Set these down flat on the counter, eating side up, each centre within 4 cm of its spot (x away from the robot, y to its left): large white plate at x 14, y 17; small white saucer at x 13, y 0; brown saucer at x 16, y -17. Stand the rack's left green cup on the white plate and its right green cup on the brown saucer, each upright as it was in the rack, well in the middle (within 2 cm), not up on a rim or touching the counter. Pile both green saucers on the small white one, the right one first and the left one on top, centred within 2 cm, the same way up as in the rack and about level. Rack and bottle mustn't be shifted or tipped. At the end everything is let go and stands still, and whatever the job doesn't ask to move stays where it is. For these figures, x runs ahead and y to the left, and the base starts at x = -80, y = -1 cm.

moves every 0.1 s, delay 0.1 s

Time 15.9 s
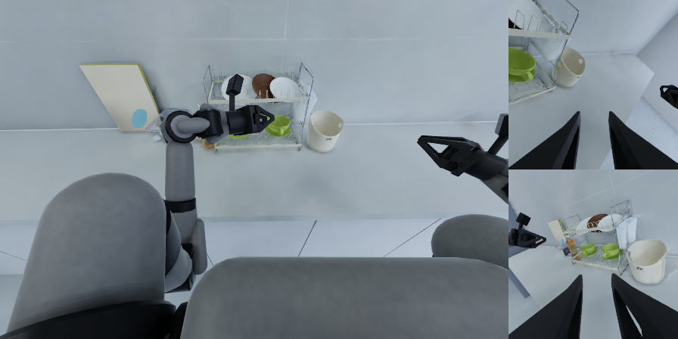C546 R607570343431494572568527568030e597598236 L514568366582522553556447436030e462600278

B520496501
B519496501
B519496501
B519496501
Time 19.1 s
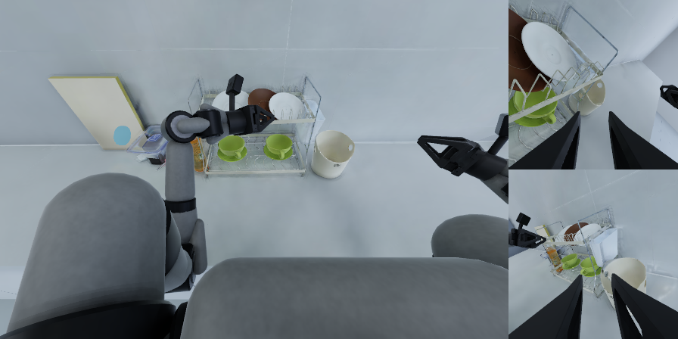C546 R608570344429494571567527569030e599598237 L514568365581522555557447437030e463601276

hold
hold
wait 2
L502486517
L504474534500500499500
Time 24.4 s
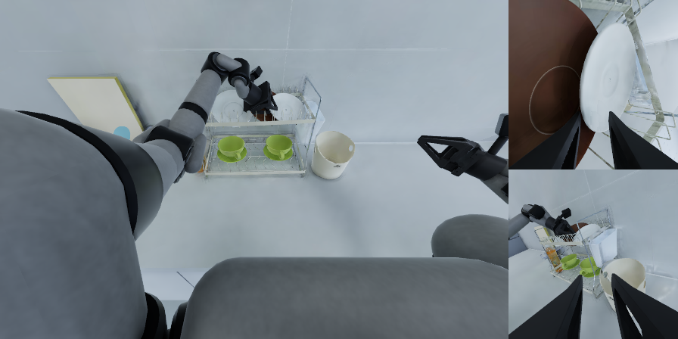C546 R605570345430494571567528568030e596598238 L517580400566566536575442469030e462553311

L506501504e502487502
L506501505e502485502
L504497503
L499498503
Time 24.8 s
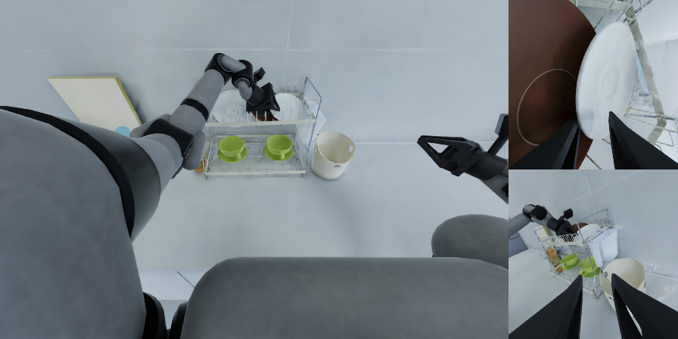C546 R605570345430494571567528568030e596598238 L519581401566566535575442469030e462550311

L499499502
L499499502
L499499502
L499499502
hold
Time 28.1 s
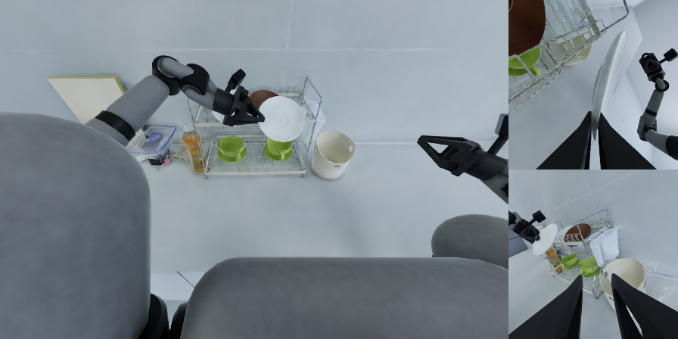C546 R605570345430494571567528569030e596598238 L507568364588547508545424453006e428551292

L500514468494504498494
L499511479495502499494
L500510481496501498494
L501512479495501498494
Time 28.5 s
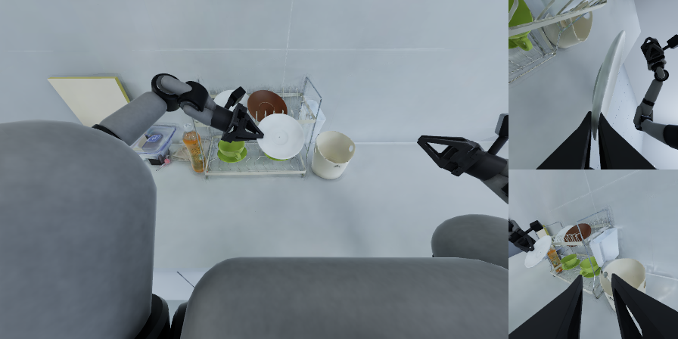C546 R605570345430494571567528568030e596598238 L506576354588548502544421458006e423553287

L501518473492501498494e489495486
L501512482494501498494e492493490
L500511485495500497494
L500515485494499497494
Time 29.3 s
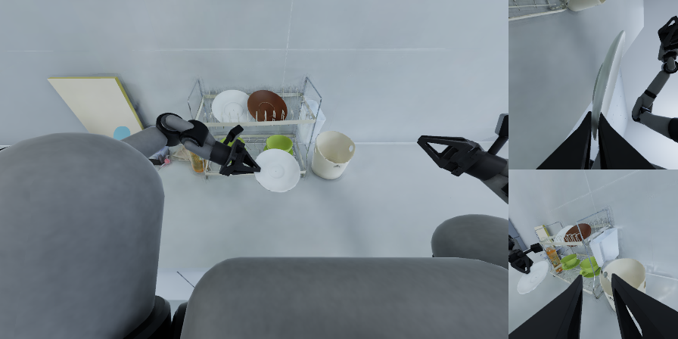C546 R605570345430494571567528568030e596598238 L504595340588548494545415474006e419555280

L499527491491496498494
L499521493492497498494
L499518497493497498494
L498521499493495498494e503505500
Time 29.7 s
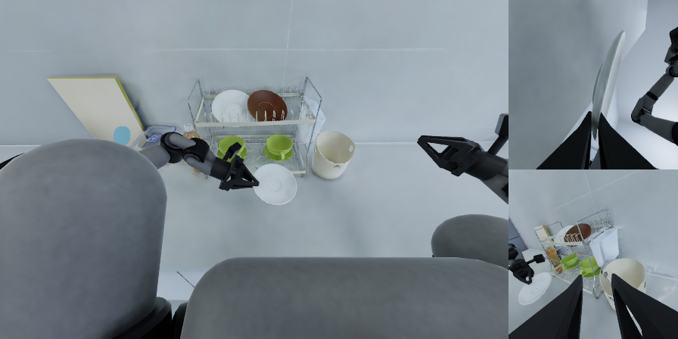C546 R605570345430494571567528568030e596598238 L502606336588547492546412486006e419559278

L498528497491495497494e504508499
L502518496493497496494
L502517499494496497494
L503518499494496497494
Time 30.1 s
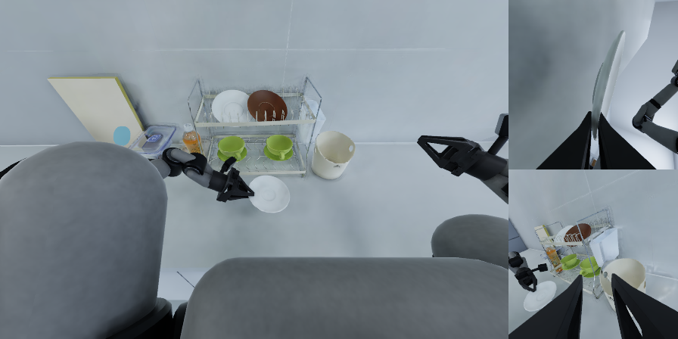C546 R605570345430494571567528569030e596598238 L499618335588547493547412498006e420563277

L501522500493495497494
L502514499496497497494
L504508500498498497494
L505506502498497496494
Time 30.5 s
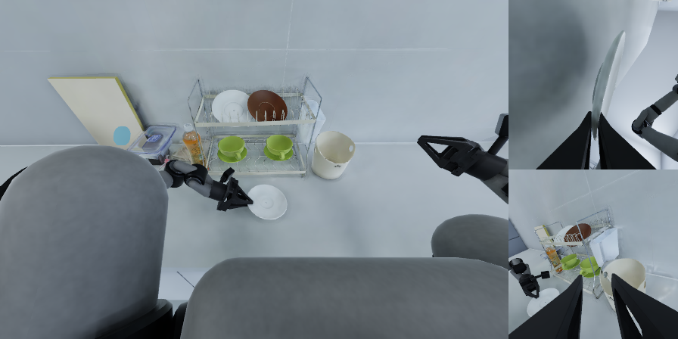C546 R605570345430494571567528568030e596598238 L498628333588547493547412508006e422567277

L504507503498497496494
L504505503498498497494
L504501503499498497494
L505498504500499497494
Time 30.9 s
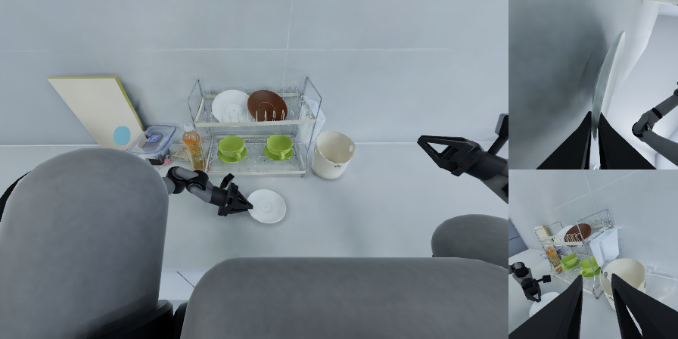C546 R605570345430494571567528568030e596598238 L498633333588546494547412512006e423570277

L505499504501500497494
L505500504501499497494
L505498504500499496494
L504498505501499497494
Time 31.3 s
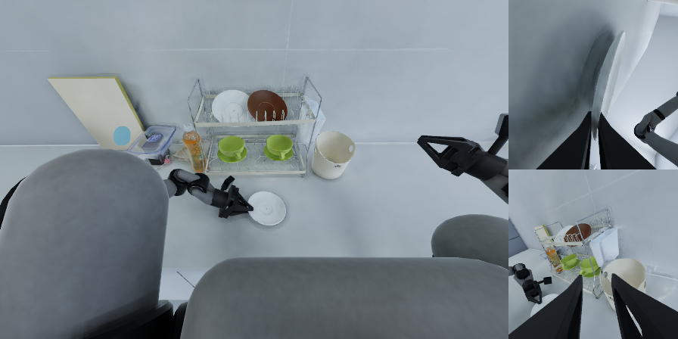C546 R605570345430494571567528568030e596598238 L498636333589546494547412513006e424571277

L504496506501500497494
L503495504
L502494504
L502494504
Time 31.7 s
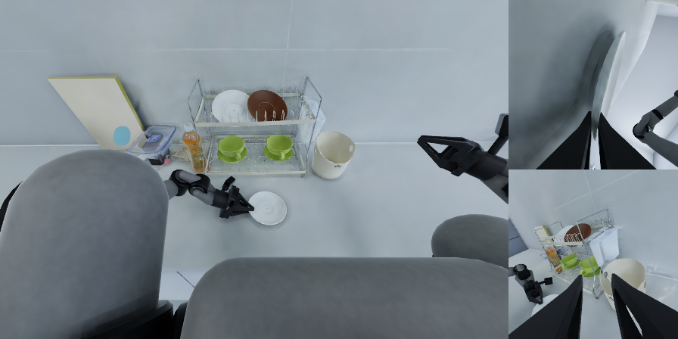C546 R605570345430494571567528568030e596598238 L499636333589545494545412513006e425572277

L502494504
L502494503
L501494503
L502494503
L501496502
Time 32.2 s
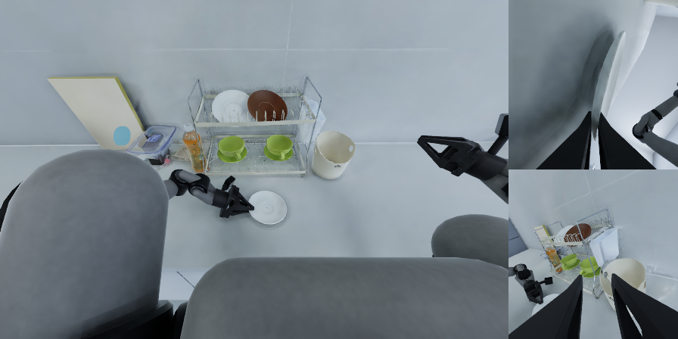C546 R605570345430494571567528568030e596598238 L499636334589544494545411513006e425572277

L501497501
L501497501
L500498500
hold
L500499500500500500529
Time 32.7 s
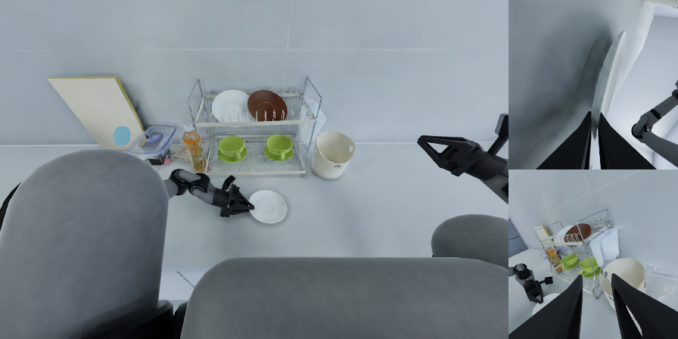C546 R605570345430494571567528568030e596598238 L499636334590544494544411513006e425573277

L500498500500500500529
L500499500500500500523
L500499500500500501504
hold
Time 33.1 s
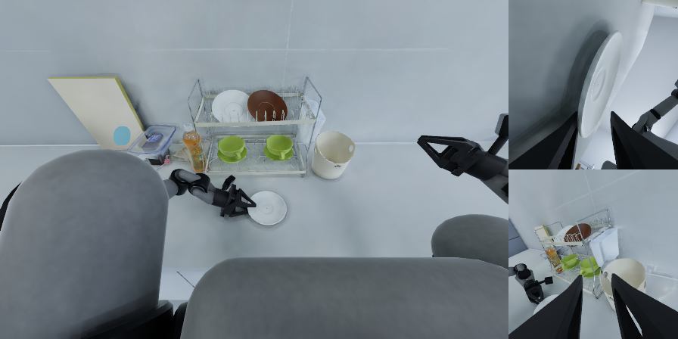C546 R605570345430494571567528568030e596598238 L499635334590543494544411513033e425572277

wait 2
L491498497
L482495494
L480483495501500500500
L482474496502501501500
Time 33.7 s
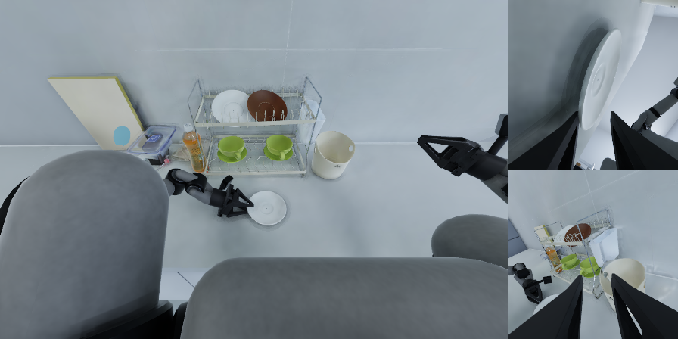C546 R605570345430494571567528568030e596598238 L496634333590544495544411512033e423570276

L487462499504502501500
L487455503506503502500
L488449507509504504500
L491447509511505504500
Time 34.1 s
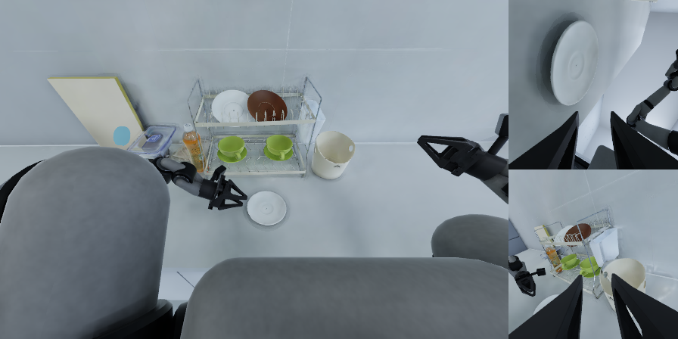C546 R605570345430494571567528569030e596598238 L492620332590544494544411506033e417560274

L493443512513505504500
L494442514513504504500
L494444516512504505500
L494445519513503505500
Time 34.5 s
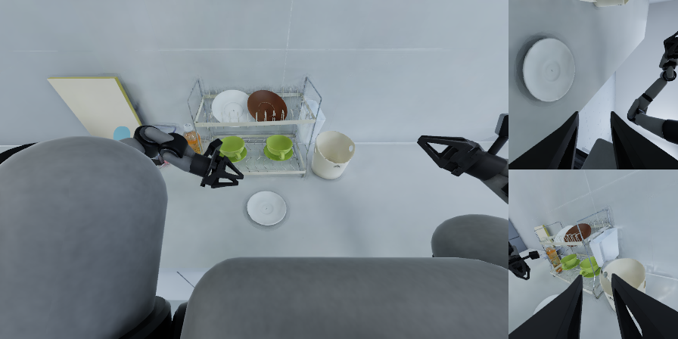C546 R605570345430494571567528569030e596598238 L490599337587549497548413489033e414548274

L495446525513502504500
L496449528512502504500
L496454535512500504500e510479516
L500456540512499502500e513481519
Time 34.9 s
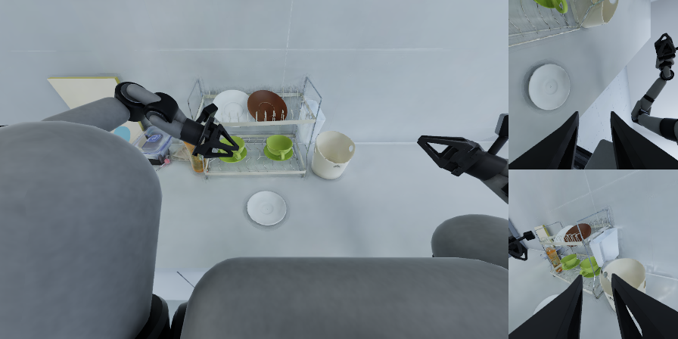C546 R605570345430494571567528569030e596598238 L487579347584554503553419474033e415539277

L501460544511498502500
L503466546509497502500
L505476543508496501500
L505483540507496501500
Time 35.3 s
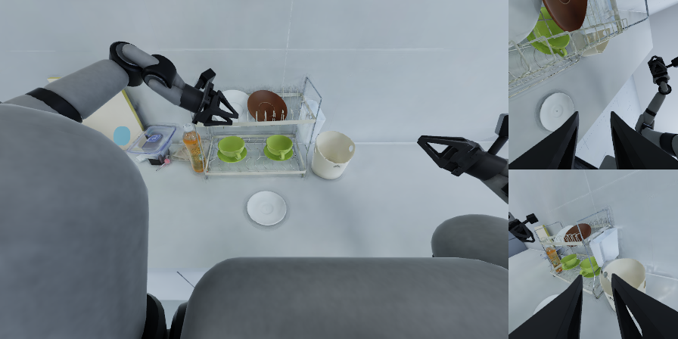C546 R605570345430494571567528569030e596598238 L487565365583554514556424466033e421536286

L504488537505496501500
L505495537504495501500
L507498536504494500500e520497518
L507501534503494500500e519496516
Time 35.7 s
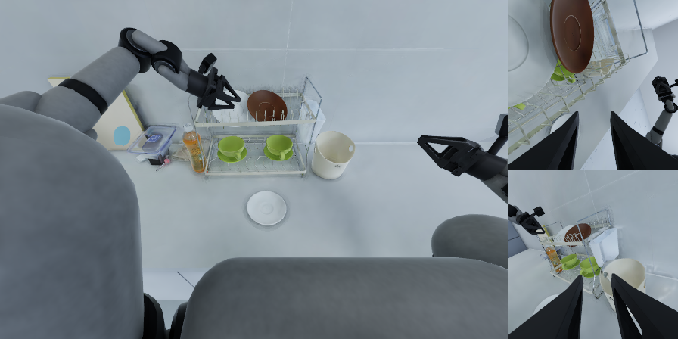C546 R605570345430494571567528569030e596598238 L487562380581554524559427465033e429537294

L505499523503496500500
L507501517502497500500
L504504517502496500500
L503505517502496500500
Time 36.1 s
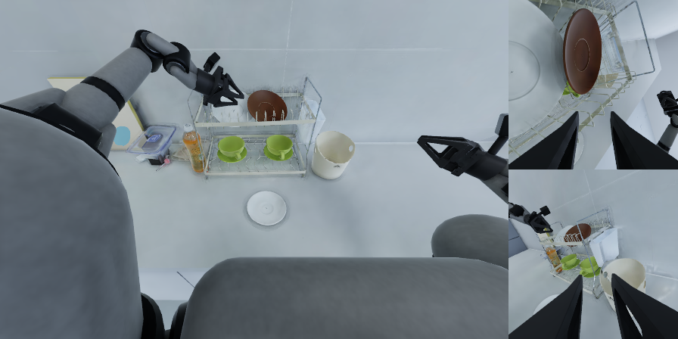C546 R605570345430494571567528569030e596598238 L489565389579554530561428467033e434537298

L502503514501497499500
L501504512501497500500
L502502510
L502501509501498500500
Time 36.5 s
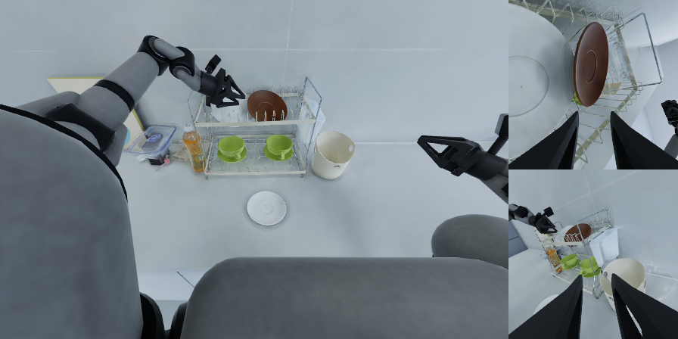C546 R605570345430494571567528569030e596598238 L490567393578554533563429469033e437538301

L501501508
L501500509501498500500
L502500508
L502498506
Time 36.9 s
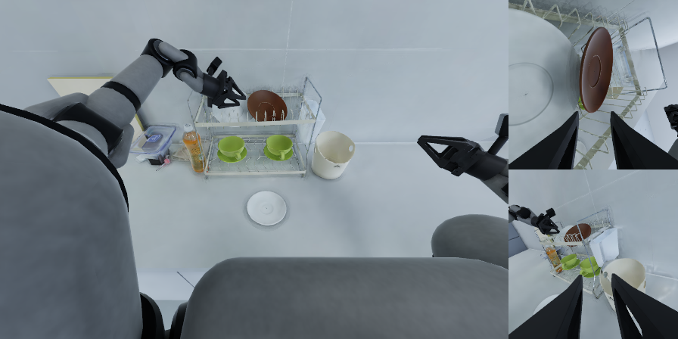C546 R605570345430494571567528569030e596598238 L490569396577554535563429470033e439539302

L501496504
L500495502
L500496502
L499497502
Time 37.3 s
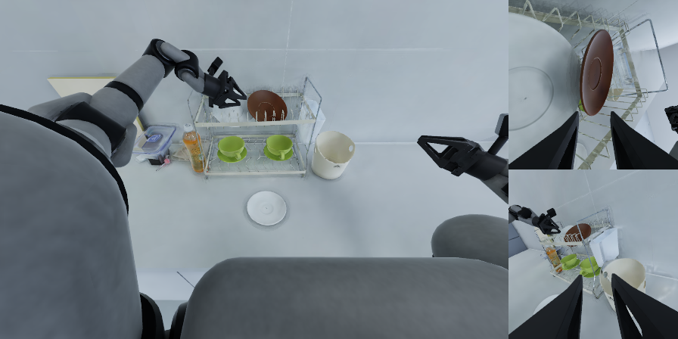C546 R605570345430494571567528569030e596598238 L491569397577554535563429470033e440539303

L500496502
L500497501
L500498501
hold
hold
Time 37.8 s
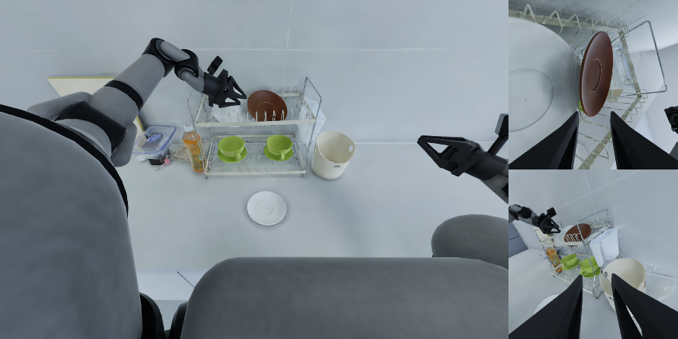C546 R605570345430494571567528569030e596598238 L491568397577553536563429470033e440539303

L501501502501499499500
L502503503
L503505502
L504508502
L504507502
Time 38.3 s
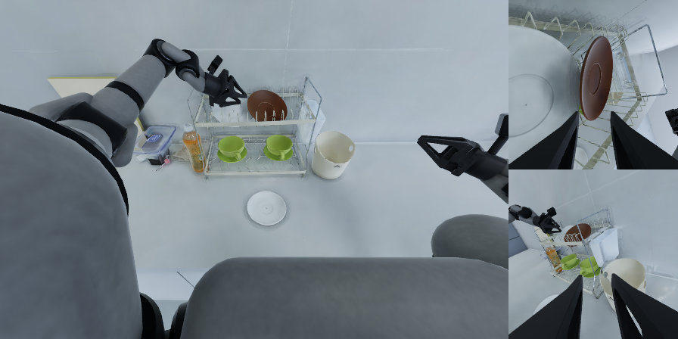C546 R605570345430494571567528569030e596598238 L491568398577552537563429469033e440539303

L503507502499499499500
L503507503
L504508503
L505508503499500498500
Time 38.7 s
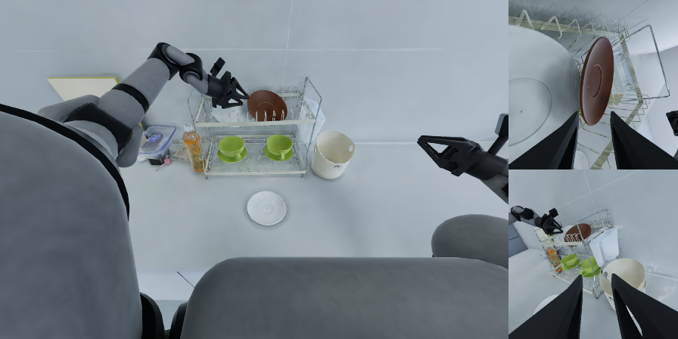C546 R605570345430494571567528569030e596598238 L493570400577552538563429470033e442540304

L503506502
L503506502
L503507503
L505507503
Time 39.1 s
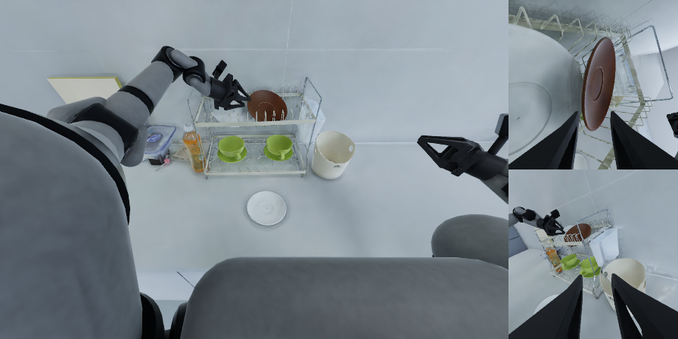C546 R605570345430494571567528569030e596598238 L494572401577551538562428470033e443540305

L506505503
L504504502500499499500
L504504502
L505504501
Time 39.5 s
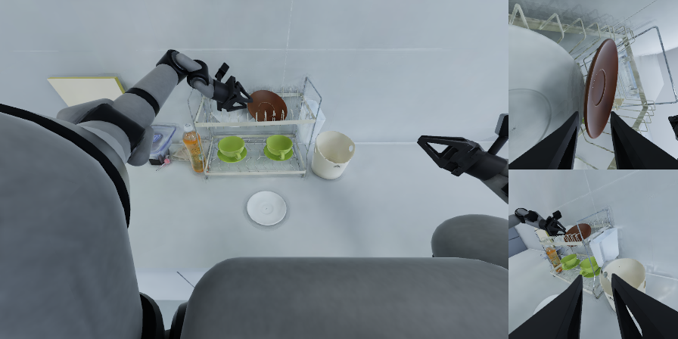C546 R605570345430494571567528569030e596598238 L496574402577550538562428470033e445541306

L507505501
L508506502
L505506501
L503503500
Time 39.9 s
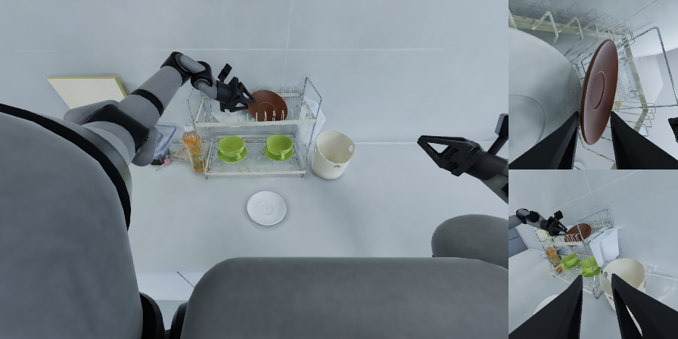C546 R605570345430494571567528569030e596598238 L498575403578550538562427470033e447542306

hold
hold
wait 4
L501501500500500500466
L500500500500500500466
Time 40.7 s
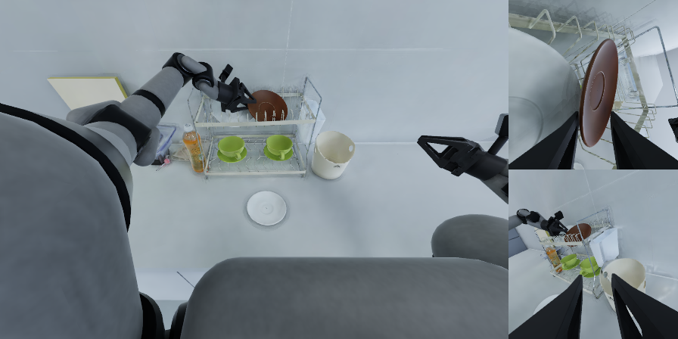C546 R605570345430494571567528569030e596598238 L499575403578550538562427470027e447542306

L501500499500500500480
L501499499500500500494
L499499500500500500494
L500497500500501500494
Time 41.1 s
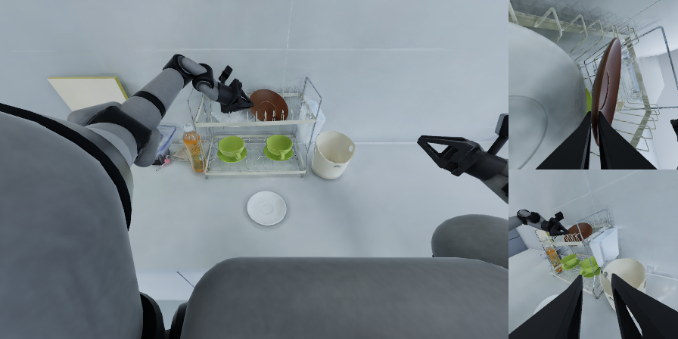C546 R605570345430494571567528569030e596598238 L498576403577550539562427471007e447542306

L501487499
L504476498501500499494
L507460497503501497494
L509448497506503495494
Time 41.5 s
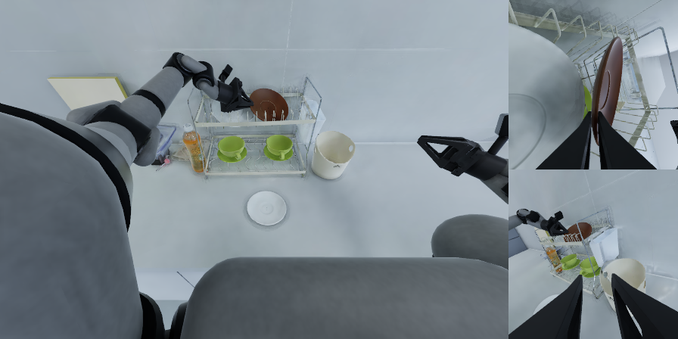C546 R605570345430494571567528569030e596598238 L499574403577551539563427472007e447541306

L512441488506507495494
L515440479506510496494
L517458469503512498494
L515477468500511500494
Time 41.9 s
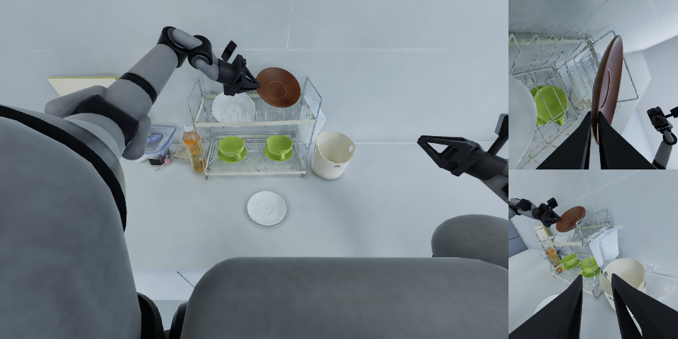C546 R605570345430494571567528569030e596598238 L505555396584544533554425461007e444538305

L512492466497511502494
L507496477498507502494
L508498478498506501494
L510505474497507502494
